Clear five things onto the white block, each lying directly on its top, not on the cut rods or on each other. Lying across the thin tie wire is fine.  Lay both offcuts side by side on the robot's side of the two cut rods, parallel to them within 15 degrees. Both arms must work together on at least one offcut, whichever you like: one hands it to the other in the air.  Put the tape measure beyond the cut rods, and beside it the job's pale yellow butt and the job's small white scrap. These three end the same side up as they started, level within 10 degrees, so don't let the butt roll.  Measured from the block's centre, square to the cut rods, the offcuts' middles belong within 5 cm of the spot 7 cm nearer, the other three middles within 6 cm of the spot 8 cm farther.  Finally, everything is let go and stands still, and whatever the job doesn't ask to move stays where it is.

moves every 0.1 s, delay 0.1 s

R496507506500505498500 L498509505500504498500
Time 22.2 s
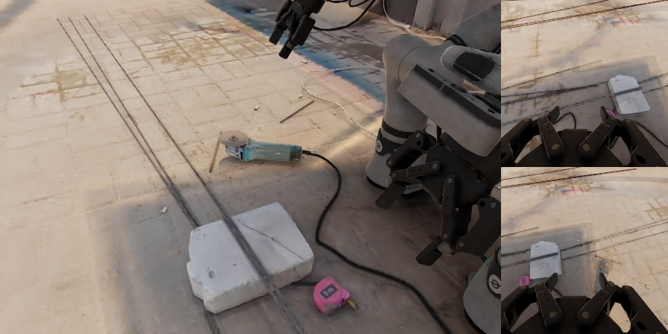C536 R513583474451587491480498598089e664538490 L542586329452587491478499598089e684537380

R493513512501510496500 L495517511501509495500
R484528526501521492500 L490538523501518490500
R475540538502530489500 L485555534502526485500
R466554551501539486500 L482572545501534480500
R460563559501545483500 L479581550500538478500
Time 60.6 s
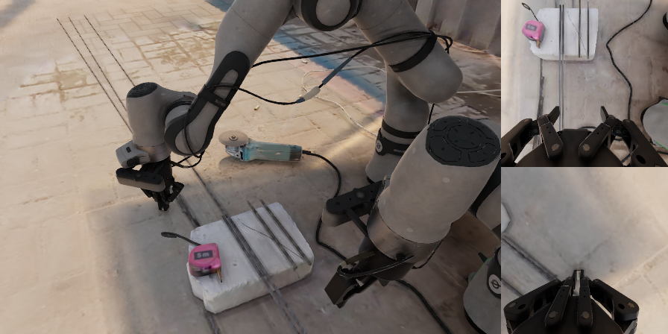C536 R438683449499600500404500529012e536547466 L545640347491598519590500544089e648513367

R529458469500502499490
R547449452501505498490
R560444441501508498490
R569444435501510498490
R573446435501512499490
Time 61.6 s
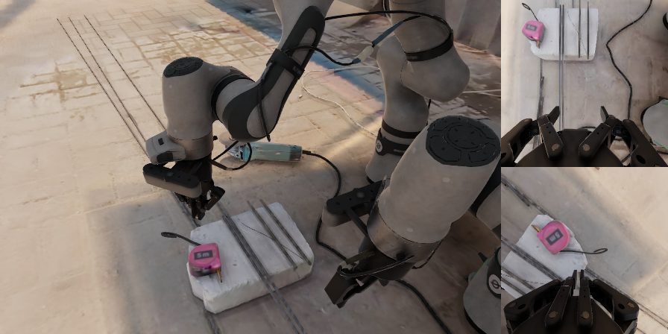C536 R473654408499600499410500543012e560525457 L545640347491598519590500544089e648513367

R525517481501509499490
R512522491500507500490
R503524495500505501490
R497521496500504501490
R495517496500503501490
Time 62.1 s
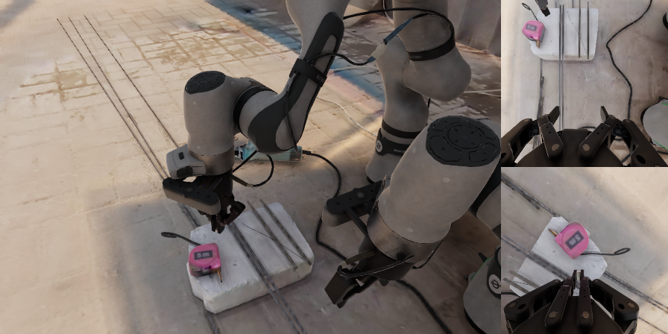C536 R481660404501600500412501548012e562524455 L545640347491598519590500544089e648513367

R494511495
R494506496
R494503496
R493502496
R494502496
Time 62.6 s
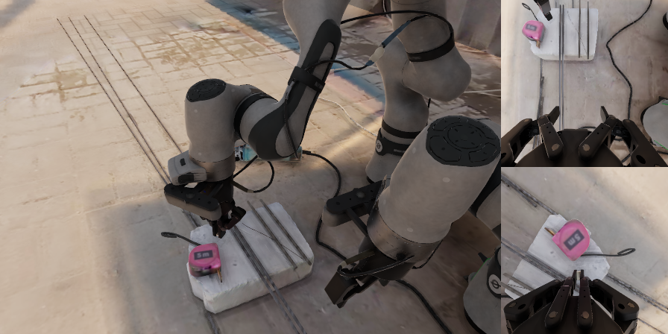C536 R481662404501600500412501548012e561525454 L545640347491598519590500544089e648513367

R494502496
R494502496
R495502497
R496502497
R496501498
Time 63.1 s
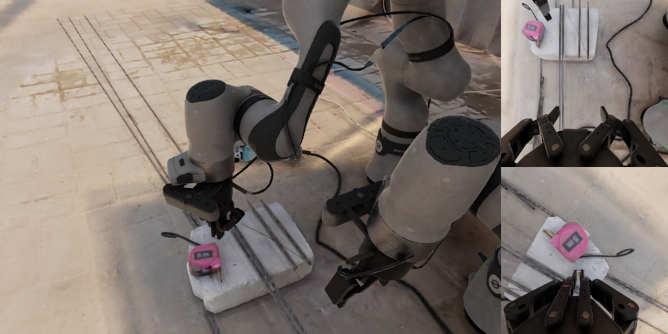C536 R480662403500600500414500550012e561525454 L545640347491598519590500544089e648513367

R497500499
hold
hold
R501500502
R501500502
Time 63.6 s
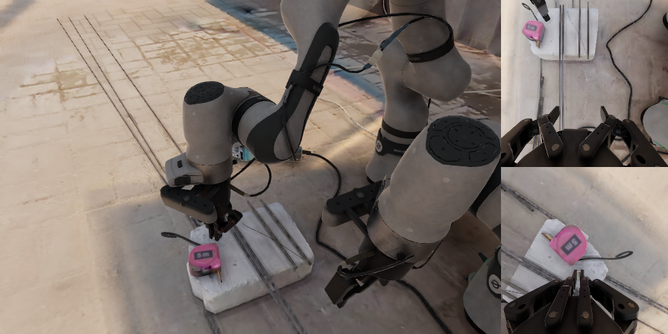C536 R480663403500600500414500550012e560526453 L545640347491598519590500544089e648513367

R502500501
R502500501
R502500501
R502500501
R502500501
R502500501
R502500501
R502500501
R502500501
R501500501
R501499501
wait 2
R500503501
R500506501
R500509500
R499510500
R498510499
R497509498
R496507497
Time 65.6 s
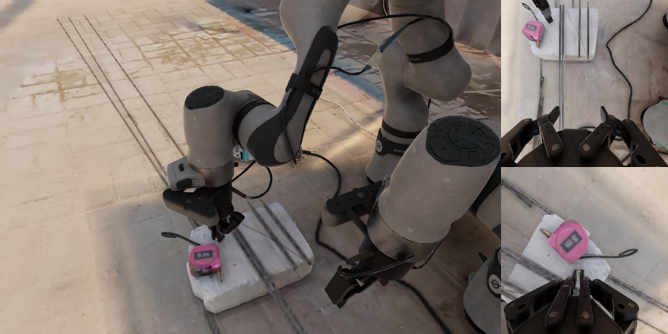C536 R481665404502600501414501550012e559527453 L545640347491598519590500544089e648513367

R495505497
R495503496499500502514
R495502496499500502511
R495501496499500502511
R496501497
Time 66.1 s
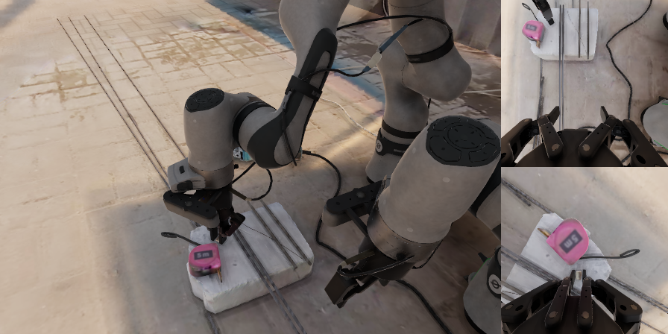C536 R480666403501600501413500550022e559527453 L545640347491598519590500544089e648513367

R497491499
R498481500
R499470510
R502460520
R508459546
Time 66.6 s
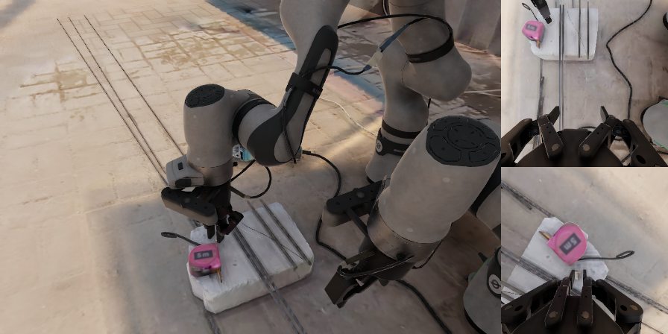C536 R479662404499600500414499550022e561525455 L545640347491598519590500544089e648513367

R514462568
R520472589
R525481600
R528489602498499498500
R528493599497498499500
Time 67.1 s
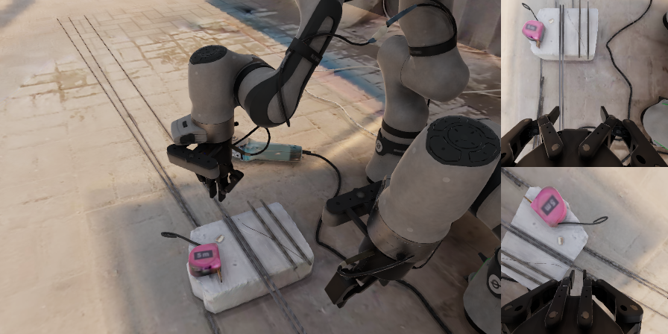C536 R481653435500600503414498551022e570518465 L545640347491598519590500544089e648513367

R526497595496498500505
R524499592496498500505
R523500591496498501508
R521500590496498501500
R519501590496498502509
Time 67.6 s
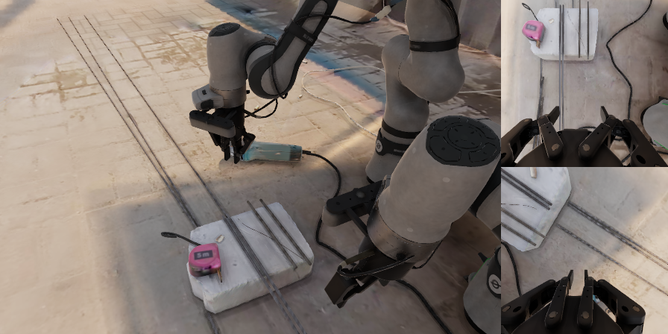C536 R489655478502600503413500549032e578514476 L545640347491598519590500544089e648513367

R518501589496498502505
R516501589496497502509
R515501589497497502500
R513501590497497502509
R511503590497498502505
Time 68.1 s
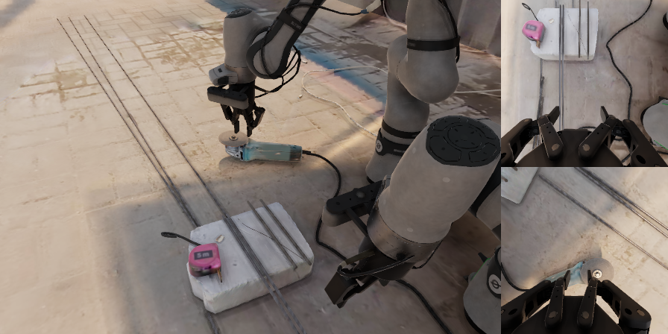C536 R496656514501600502412500547044e579514483 L545640347491598519590500544089e648513367

R509506592497498502508
R506507594498498502505
R504509596
R502510597499498501500
R502512598
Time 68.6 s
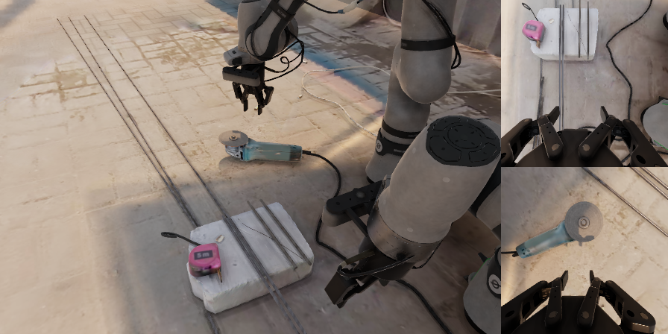C536 R502658547500600501411500546050e574517491 L545640347491598519590500544089e648513367

R502514598498498500500
R502519598498498500500
R502522597497498500500
R500530589497498500500
R498536581497498500500
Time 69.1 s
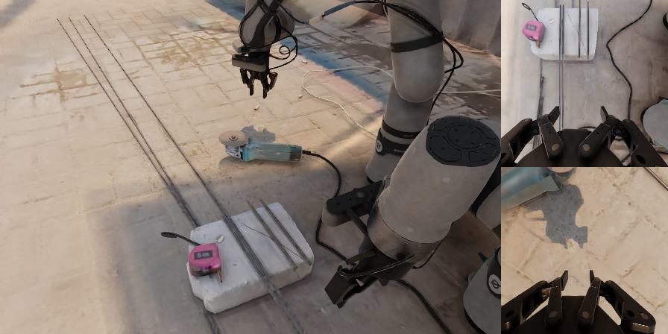C536 R508662584501600503411499545050e563526503 L545640347491598519590500544089e648513367

R493543559496498501500
R489548540496498502500
R486545520496499502500
R485538508496499503500
R484524502497499504500
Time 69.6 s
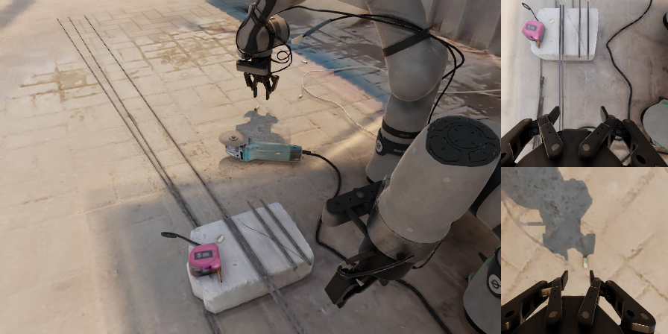C536 R510677600504600502410503544050e555538515 L545640347491598519590500544089e648513367

R485513501497499504500
R487505501498500504500
R489501500498500505500
R490501499497500505500
R491502498497500504500
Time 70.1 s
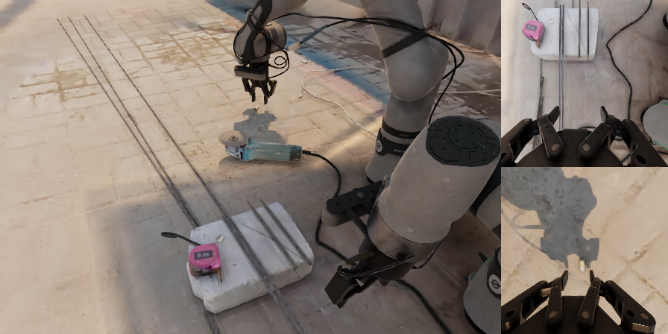C536 R508680600503600501410502544050e553541517 L545640347491598519590500544089e648513367

R493502499498500503500
R495502499
R497502498
R499501498
R500501499
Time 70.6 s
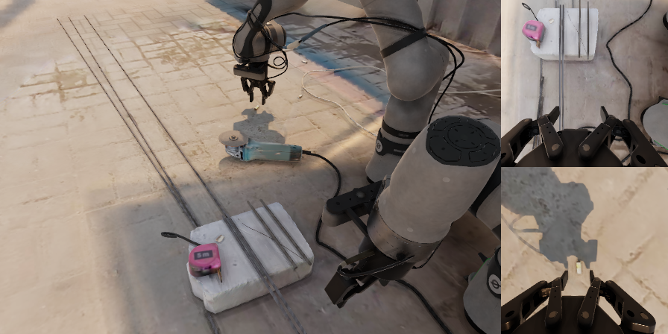C536 R506680600500600500410500544050e553541518 L545640347491598519590500544089e648513367

hold
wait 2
R501504498499498500500
R501509496499497500500
R500511495500496500500
R500512495500496500500
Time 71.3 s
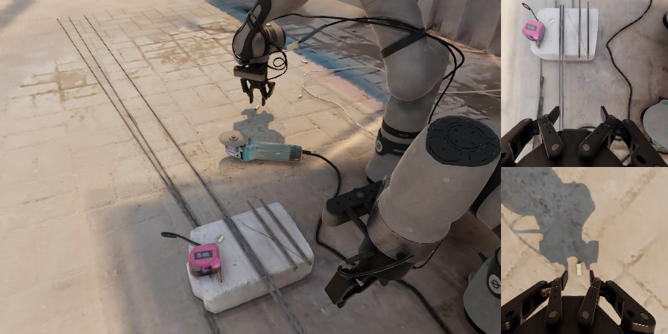C536 R507682599500600499409501542050e553542518 L545640347491598519590500544089e648513367

R499509497501497500500
R499506499
R500503501
R500502502
R500501502
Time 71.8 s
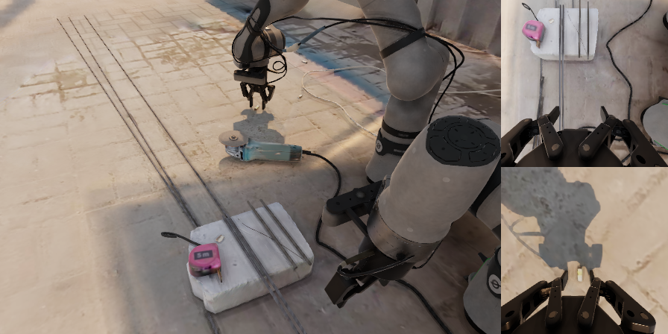C536 R506684598501600499408502539050e552543519 L545640347491598519590500544089e648513367

R500501502
R500501502501500501460
R500501502501500501460
R500501501501500501460
R500501500501500501463
R500501499500500500474
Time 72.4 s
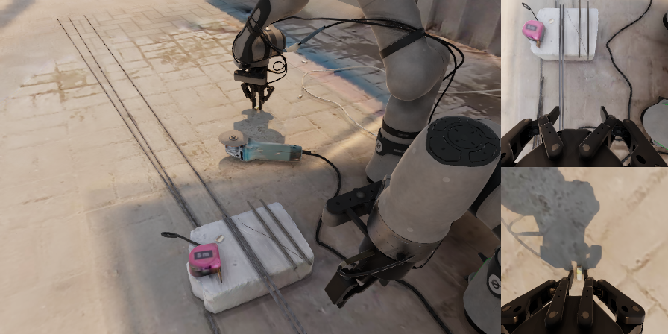C536 R506685599500600500408500539016e552543519 L545640347491598519590500544089e648513367

R501501498500500500484
R501500498500500500489
R501500498500500500489
R501500498500500500489
R501500498
R501500498
R501500498
R501490498
R501481498
R501465492
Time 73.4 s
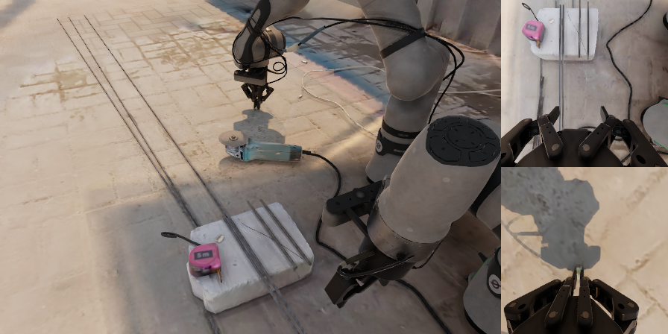C536 R506684599500600500408500539011e553542518 L545640347491598519590500544089e648513367

R500449487
R500441467
R502438449
R504445427499503497490
R505452412499505497490
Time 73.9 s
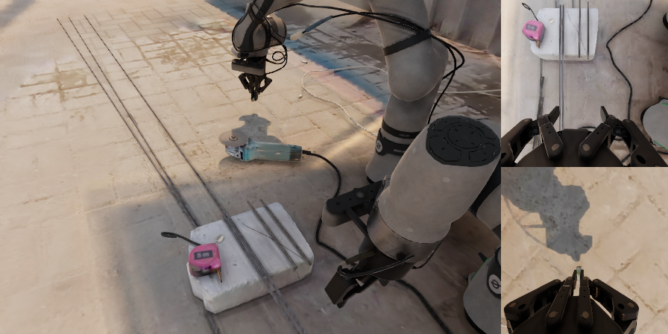C536 R502669589497600500408497539011e559532510 L545640347491598519590500544089e648513367

R507462403500509497490
R508469402500511497490
R507475404501514498490
R506479406502515498490
R505482409502517499490
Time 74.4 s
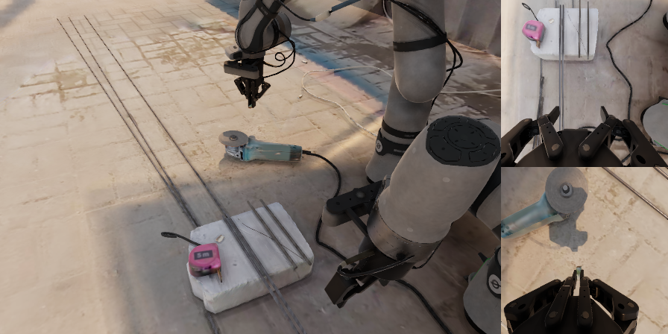C536 R501661547500600498414501551011e571518493 L545640347491598519590500544089e648513367

R503483410503518499490
R501483411503519500490
R499483411503520501490
R497483412502521501490
R496483413502522501490
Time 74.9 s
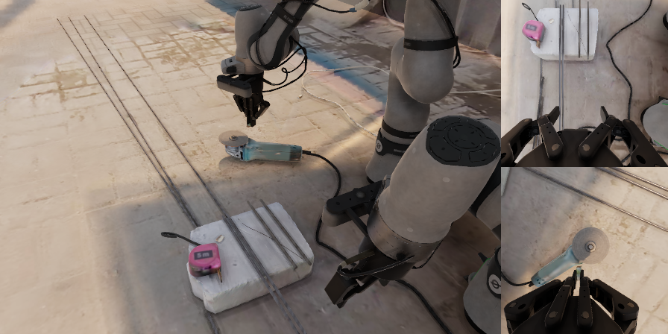C536 R500658514501600498426502567011e580513484 L545640347491598519590500544089e648513367

R495483414502522501490
R494484415503522501490
R493484415503521500490
R492485415503521500490
R492486416503521500490
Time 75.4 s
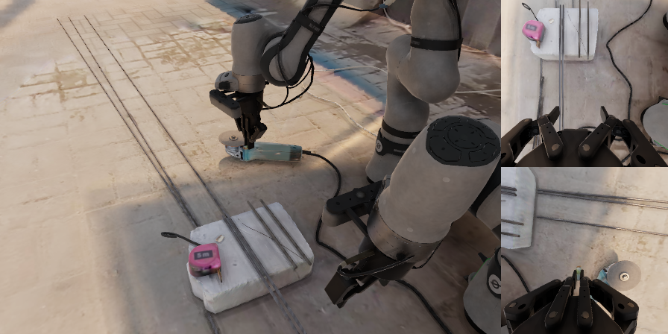C536 R498655474500600498447502585011e586511477 L545640347491598519590500544089e648513367

R492486415503521500490
R489485415502520499490
R487485413502519499490
R485487412502517498490
R484490411502516498490
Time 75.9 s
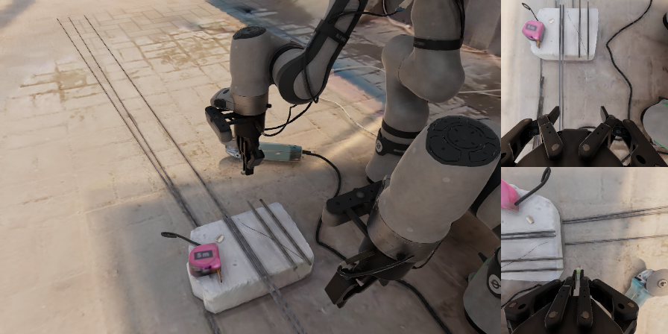C536 R498651442498600498464501593011e586512471 L545640347491598519590500544089e648513367

R483495409502515498490
R481498409503513498490
R481504410503510497490
R479509412504506498490
R479517423504504498490
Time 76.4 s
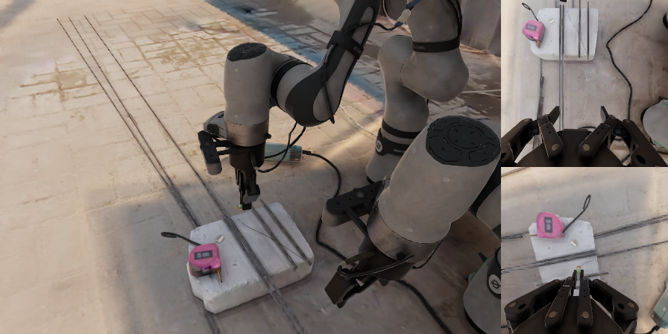C536 R496650406498600496475503597011e577516462 L545640347491598519590500544089e648513367

R479524434504504498490
R480530455504504498490
R481533471505503499490
R482529487505503500490
R483524495504503501490
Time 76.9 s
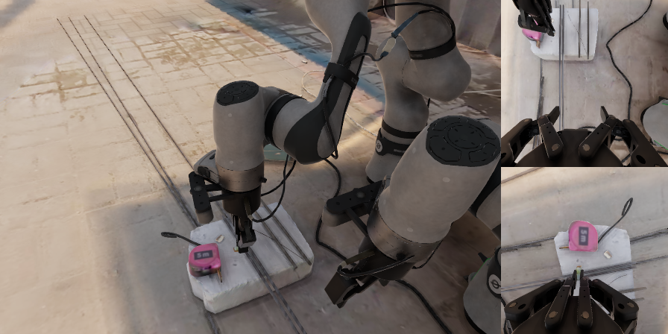C536 R495660388501600497476503597011e566523454 L545640347491598519590500544089e648513367

R483517499503503501490
R484512501503502502490
R484507502503502502490
R485504503504502502490
R485501504504502502490
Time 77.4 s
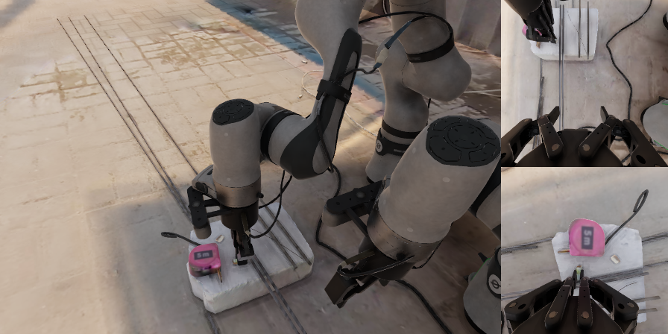C536 R495665386502600497476504597011e562526451 L545640347491598519590500544089e648513367

R485500504504502503490
R485500505504502502490
R486501505504502502490
R489501504503502502490
R493501503503501501490
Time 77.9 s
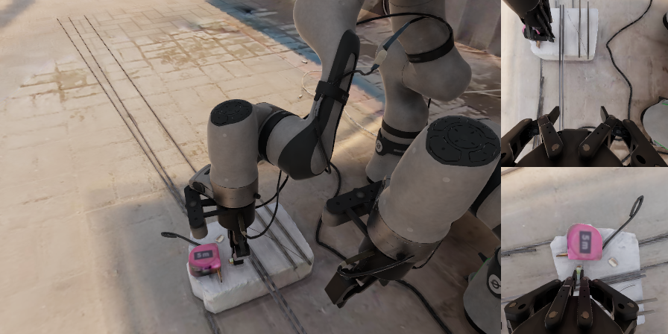C536 R491665387499600499478501597011e561526451 L545640347491598519590500544089e648513367

R498501501
hold
hold
hold
R501499502
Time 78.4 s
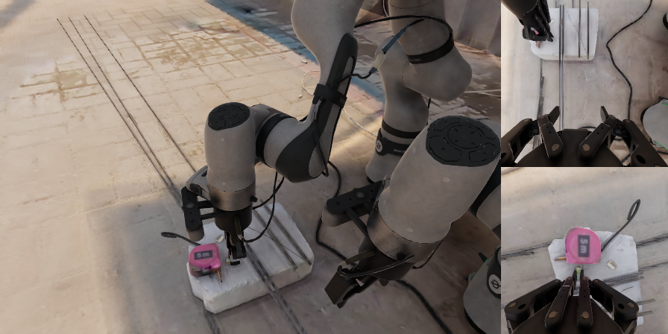C536 R491665387500600500478500598011e560527450 L545640347491598519590500544089e648513367

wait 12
R501501501
R501503501
R500503500
R500503500
R499502499499500500514
R499502499499500500511
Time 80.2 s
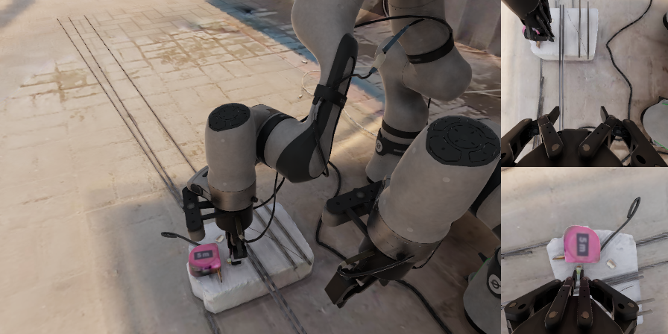C536 R491666388500600501478499598011e560527450 L545640347491598519590500544089e648513367

R498501499499500500511
R498501499
R498493499
R499484498
R499467502
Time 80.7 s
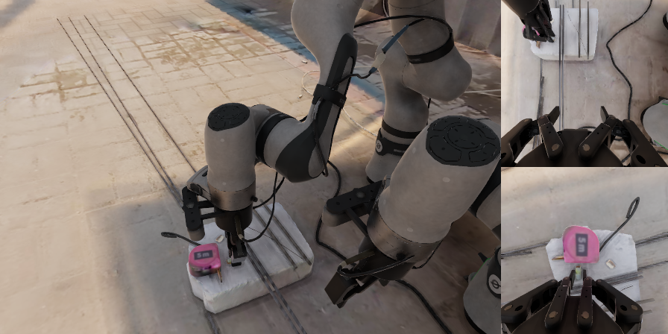C536 R490664388499600501478499598022e562525452 L545640347491598519590500544089e648513367

R499451506
R498441521499500499508
R498437532499500498508
R498444546499501498531
R499453554498501498524
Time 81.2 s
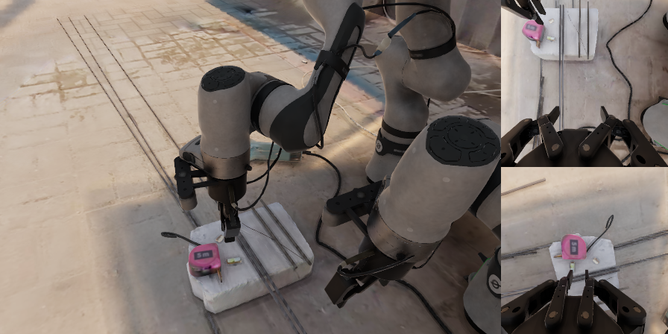C536 R486647396498600502478498597032e569520457 L545640347491598519590500544089e648513367

R501466553498500498540
R502475548498500498537
R504484535498500498537
R505489523498500498527
R506493510498500498518
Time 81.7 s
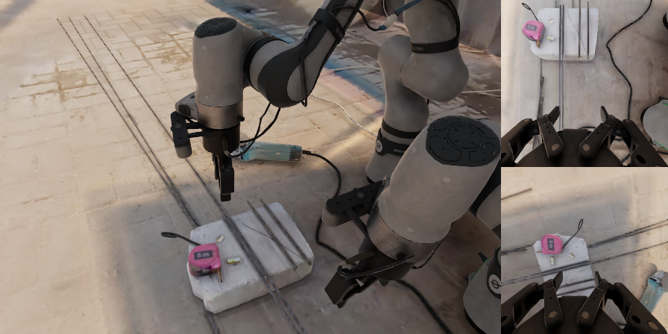C536 R484637415498600502478498598082e577515464 L545640347491598519590500544089e648513367

R506496502498500498508
R506497497497500498500
R505497496497500498500
R505497496497500498500
R504497496
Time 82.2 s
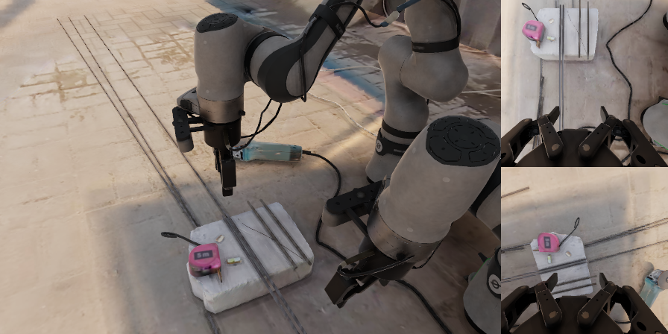C536 R485637416499600501478498598090e579514465 L545640347491598519590500544089e648513367

R503497497
R502498498
hold
hold
hold
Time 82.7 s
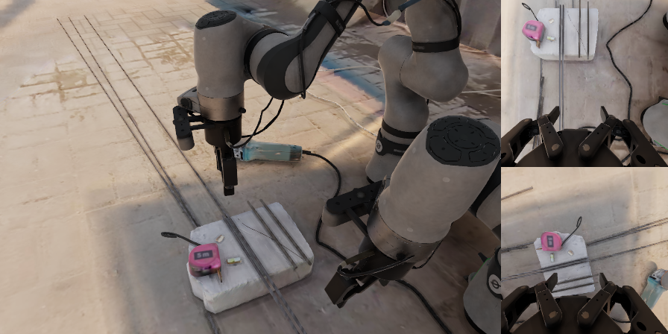C536 R486636415500600500478500598090e579514465 L545640347491598519590500544089e648513367

hold
hold
hold
hold
hold
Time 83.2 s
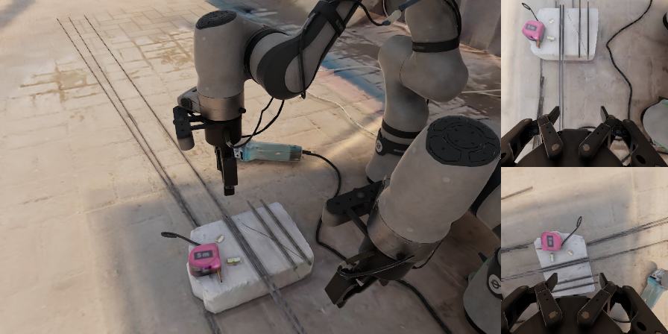C536 R486636415500600500478500598090e579514465 L545640347491598519590500544089e648513367

hold
hold
hold
hold
hold
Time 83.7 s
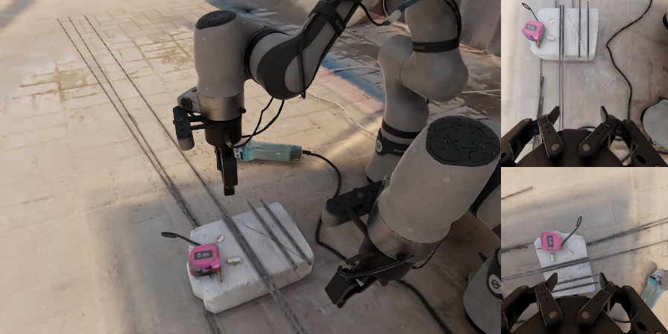C536 R486636415500600500478500598090e579514465 L545640347491598519590500544089e648513367

hold
hold
hold
hold
hold
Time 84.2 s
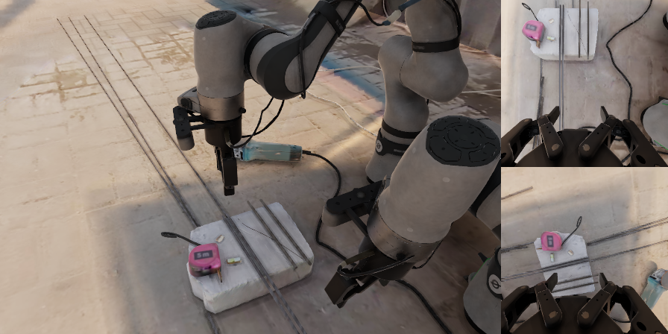C536 R486636415500600500478500598090e579514465 L545640347491598519590500544089e648513367

done
